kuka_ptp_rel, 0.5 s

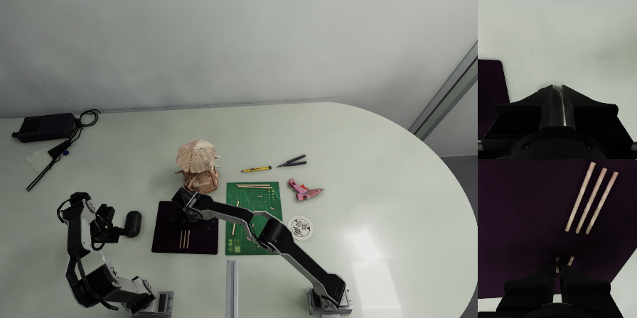R joints 58 141 109 -33 0 44, 299 186 18, 22 35 -91, -28 92 28, 3. L joints 36 85 54 -59 -1 36, 192 428 95, -1 0 -100, 2 100 0, 12. Camera -106 -19 1015, 56 0 -83, -2 -100 -2

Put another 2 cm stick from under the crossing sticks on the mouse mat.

R: PTP_REL {A1 0.06, A2 0.02, A3 0.24, A4 -0.15, A5 0.11, A6 0.20}
R: GRIP(18.0)
L: GRIP(12.0)
